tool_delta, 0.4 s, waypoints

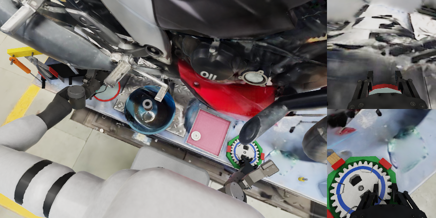R 374 865 38, 64 64 41, 54 0 -84, 26. L -254 870 469, 30 59 75, 93 1 -38, 42. Camera 904, 0 95 30, 100 0 0

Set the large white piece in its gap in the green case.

R496499503500500500474 L500500500500500500501
